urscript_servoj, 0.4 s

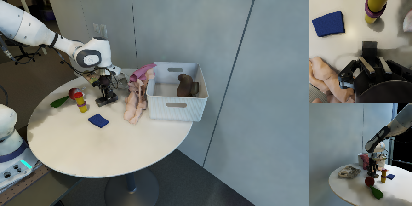R joints 25 1 -37 -128 -1 124 -1, 487 -100 20, -10 2 -99, 18 98 0, 47. Camera 65 -838 612, 60 51 -62, 65 -76 0
servoj([0.4399, 0.0181, -0.6413, -2.2409, -0.0197, 2.1724, -0.0141])
rq_move(118)

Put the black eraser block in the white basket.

servoj([0.4393, -0.0931, -0.6405, -2.1164, -0.0984, 1.9613, -0.0927])
rq_move(234)
